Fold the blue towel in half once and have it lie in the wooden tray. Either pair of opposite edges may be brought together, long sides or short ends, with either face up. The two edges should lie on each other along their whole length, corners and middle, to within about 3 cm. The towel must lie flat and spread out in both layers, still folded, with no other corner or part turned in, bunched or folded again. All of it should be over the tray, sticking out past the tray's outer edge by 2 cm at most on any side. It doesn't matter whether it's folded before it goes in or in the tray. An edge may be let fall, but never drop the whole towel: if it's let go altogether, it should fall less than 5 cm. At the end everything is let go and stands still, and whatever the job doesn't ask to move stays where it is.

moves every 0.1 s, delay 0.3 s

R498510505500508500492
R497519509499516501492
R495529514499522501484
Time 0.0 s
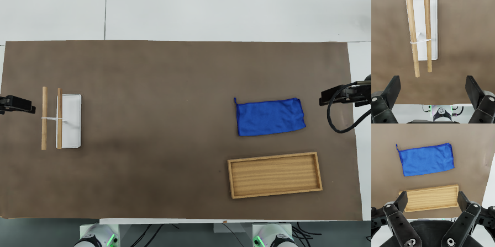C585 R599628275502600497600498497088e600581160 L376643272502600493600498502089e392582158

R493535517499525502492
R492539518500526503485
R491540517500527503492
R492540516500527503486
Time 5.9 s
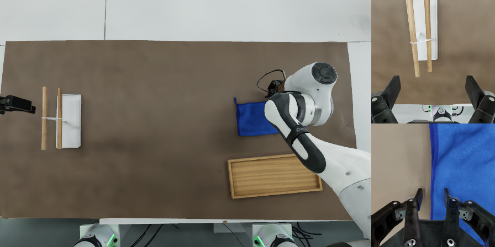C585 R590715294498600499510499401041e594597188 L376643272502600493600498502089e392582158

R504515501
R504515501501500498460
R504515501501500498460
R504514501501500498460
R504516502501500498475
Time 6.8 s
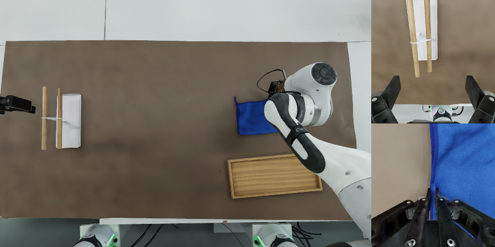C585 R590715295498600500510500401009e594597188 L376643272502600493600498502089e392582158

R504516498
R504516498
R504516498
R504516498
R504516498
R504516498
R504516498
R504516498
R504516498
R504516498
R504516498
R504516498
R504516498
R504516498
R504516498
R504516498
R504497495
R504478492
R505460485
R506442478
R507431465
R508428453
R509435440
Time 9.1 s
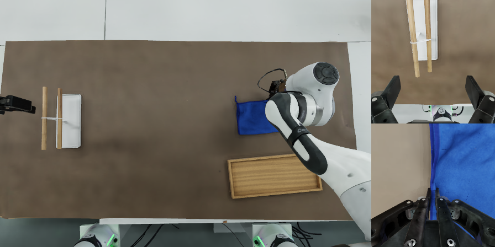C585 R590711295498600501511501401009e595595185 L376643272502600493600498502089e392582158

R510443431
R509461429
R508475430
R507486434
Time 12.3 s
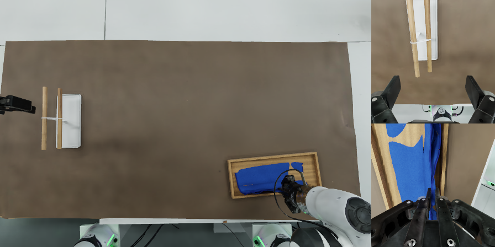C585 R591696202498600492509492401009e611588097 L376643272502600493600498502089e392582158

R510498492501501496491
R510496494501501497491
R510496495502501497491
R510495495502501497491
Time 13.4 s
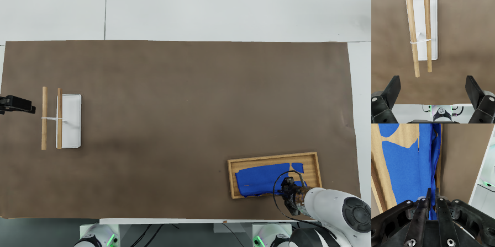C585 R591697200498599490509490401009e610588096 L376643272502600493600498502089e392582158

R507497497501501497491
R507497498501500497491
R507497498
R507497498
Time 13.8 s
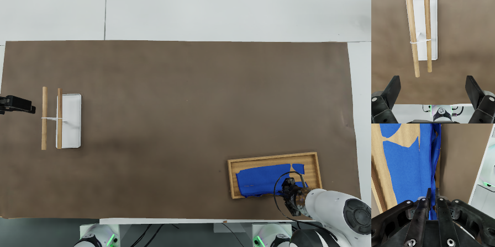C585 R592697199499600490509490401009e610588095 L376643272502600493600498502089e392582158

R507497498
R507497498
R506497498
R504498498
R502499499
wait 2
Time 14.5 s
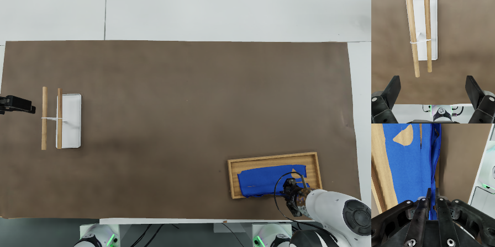C585 R593696199501600490509490401009e609589094 L376643272502600493600498502089e392582158

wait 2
R499499510505501500491
R498497521509501501491
R497498531510500501491
R497501536508500501491
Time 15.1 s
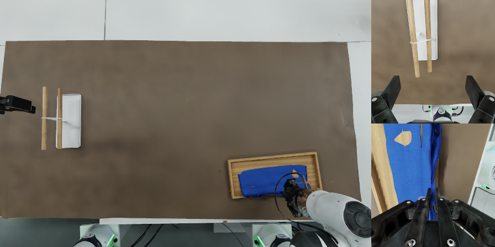C585 R593696199501600491509491401009e609589093 L376643272502600493600498502089e392582158

R497507537504500501491
R497513539
R497520540
R497524541
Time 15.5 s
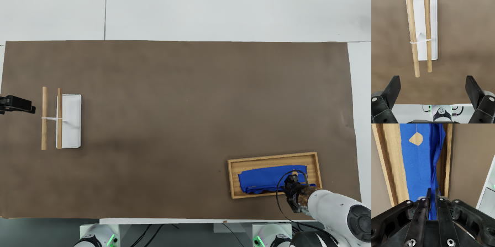C585 R593694205500600499508499400009e609589093 L376643272502600493600498502089e392582158

R497528539497499500491
R497529534497499500491
R498525527
R498522523
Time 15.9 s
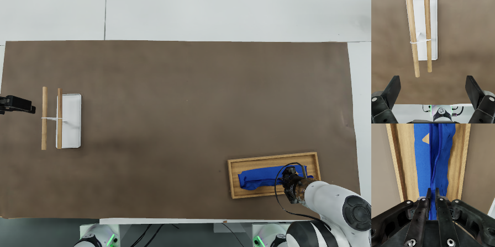C585 R592698213500600502508502400009e607584103 L376643272502600493600498502089e392582158

R499519520
R499517518
R499515516
R499515515
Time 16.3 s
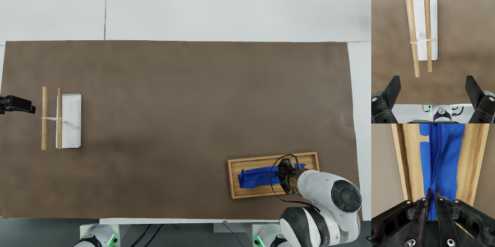C585 R592704218501600501507500400009e605580115 L376643272502600493600498502089e392582158

R499515515
R499516515
R499517514
R499514513
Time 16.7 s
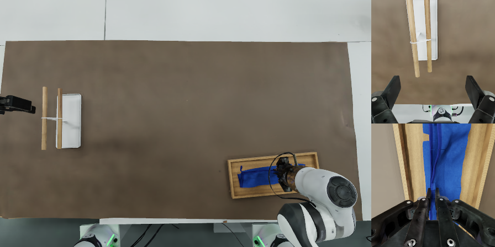C585 R592707220501600501507501400009e605579119 L376643272502600493600498502089e392582158

R500512512
R500509512
R500508512
R500507512
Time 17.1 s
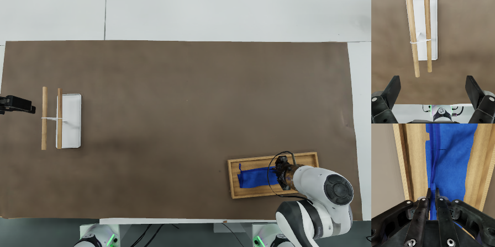C585 R591709220501600501508501400009e604579121 L376643272502600493600498502089e392582158

R500508511
R500508511
R500508511
R500508511
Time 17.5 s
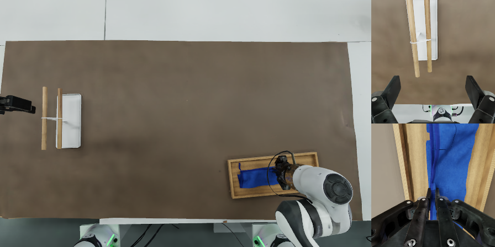C585 R591709221501600500508500400009e604578122 L376643272502600493600498502089e392582158

R500508511
R500508509
R500508506
R500506503
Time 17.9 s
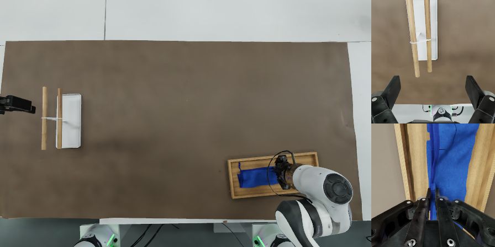C585 R591709221501600501508501400009e604578122 L376643272502600493600498502089e392582158

R499504501
R499502500
hold
R499501498
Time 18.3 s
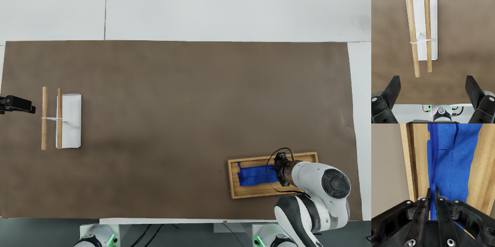C585 R592710223501600500508500400009e604578126 L376643272502600493600498502089e392582158

R499501498
R499502498
R499502498
R499502498
R499502498
R499502498
R499501498
R499501498
R499501498
R498501498
R498501498500501500514
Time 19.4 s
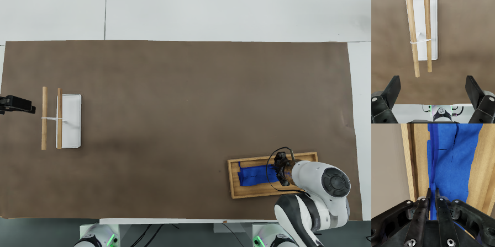C585 R592711224501600500509500400009e604578127 L376643272502600493600498502089e392582158

R498501498500501500513
R498501499500501500513
R498500499
R498500499
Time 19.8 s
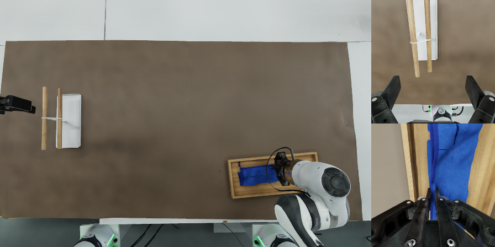C585 R592711224501600500509500400013e604578127 L376643272502600493600498502089e392582158

R498500499
R498500499
R498500499
R498500499
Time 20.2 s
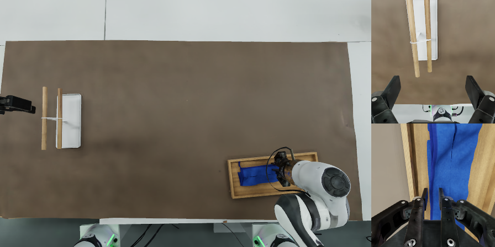C585 R592711224501600500509500400022e604578127 L376643272502600493600498502089e392582158

R498500499
R498500499
R499485499
R499470499
R508452502
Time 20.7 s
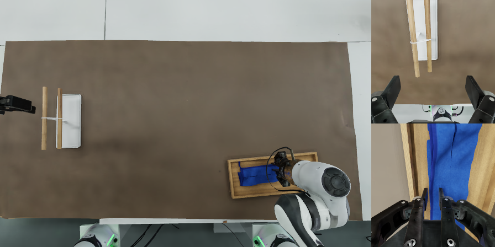C585 R592711224500600500508500400022e604578127 L376643272502600493600498502089e392582158

R517437504
R532433508
R545437510
R556446512
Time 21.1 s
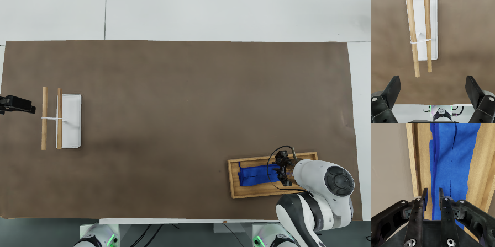C585 R592705225500600499508499400022e604578125 L376643272502600493600498502089e392582158

R562454514
R548469509498497499500
R531482503498497498500
R516492499497497498500
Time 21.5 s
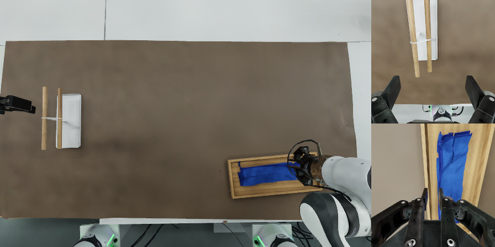C585 R602688230499600501506501400022e605579117 L376643272502600493600498502089e392582158

R509498497497497497500
R508499496497497497500
R508499496497497497500
R508498496498497497500
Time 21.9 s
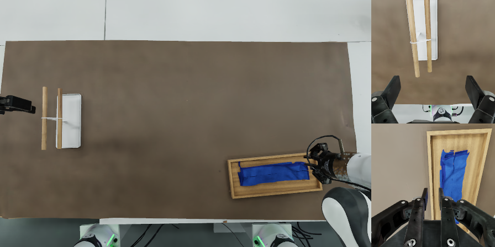C585 R610682232497600502506502400022e605579117 L376643272502600493600498502089e392582158

R508498497498497497500
R508498497498497497500
R508498497498497497500
R508498497498497497500
R508498497498497497500
R506498497498498498500
R504498498
R502498499
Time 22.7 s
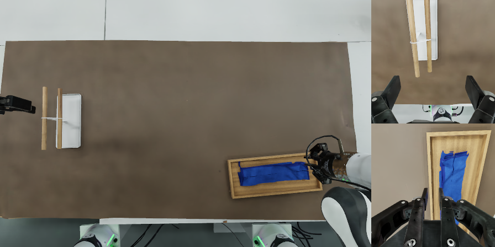C585 R610683232498600502506502400022e605579117 L376643272502600493600498502089e392582158

R502499499
hold
hold
hold
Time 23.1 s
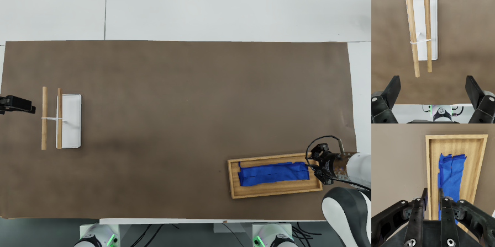C585 R612682232500600501508501400022e605579117 L376643272502600493600498502089e392582158

hold
hold
hold
hold
hold
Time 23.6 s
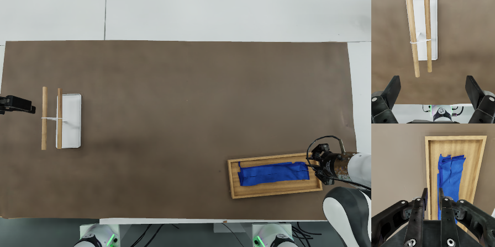C585 R612682231500600500508500400022e605579117 L376643272502600493600498502089e392582158

hold
hold
hold
hold
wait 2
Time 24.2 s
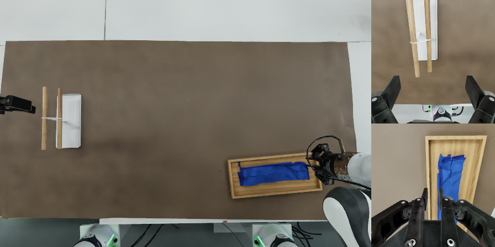C585 R612682231500600500508500400022e605579117 L376643272502600493600498502089e392582158

hold
hold
hold
hold
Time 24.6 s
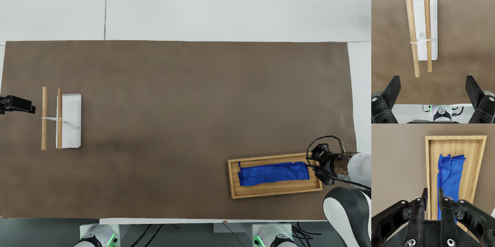C585 R612682231500600500508500400022e605579117 L376643272502600493600498502089e392582158

done
